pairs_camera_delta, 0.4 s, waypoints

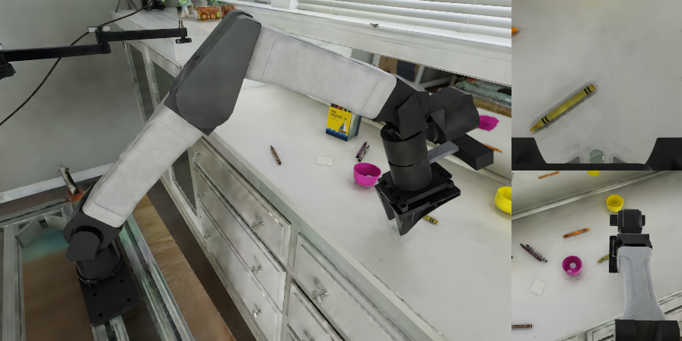R 259 95 536, 45 70 55, 14 55 -82, 37. Camera 400, 0 -83 -56

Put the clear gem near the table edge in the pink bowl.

position x=+2 y=+6 z=+3 rotation rx=+0.4 ry=+0.3 rz=-0.9 grip=+1
